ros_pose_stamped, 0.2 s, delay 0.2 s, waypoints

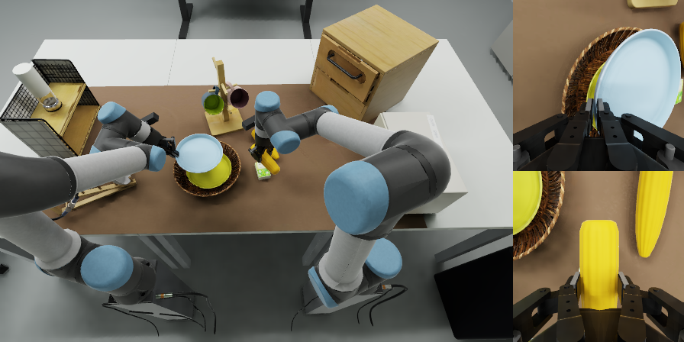R 423 -77 124, -1 0 -100, 57 -82 0, 39. L 447 275 119, 6 -48 -88, 7 -87 48, 5. Camera -193 -9 1022, 52 -3 -85, -4 -100 1
right_pose: {position: {x: 0.4227, y: -0.0768, z: 0.1240}, orientation: {x: 0.955, y: 0.297, z: -0.003, w: 0.000}}
right_gripper: {position: 0.0389}
left_pose: {position: {x: 0.4470, y: 0.2748, z: 0.1185}, orientation: {x: 0.967, y: 0.042, z: 0.019, w: 0.249}}
left_gripper: {position: 0.0047}

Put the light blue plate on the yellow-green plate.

right_pose: {position: {x: 0.4226, y: -0.0768, z: 0.1237}, orientation: {x: 0.954, y: 0.300, z: -0.003, w: 0.001}}
right_gripper: {position: 0.0003}
left_pose: {position: {x: 0.4220, y: 0.2390, z: 0.1030}, orientation: {x: 0.962, y: 0.032, z: 0.007, w: 0.269}}
left_gripper: {position: 0.0005}
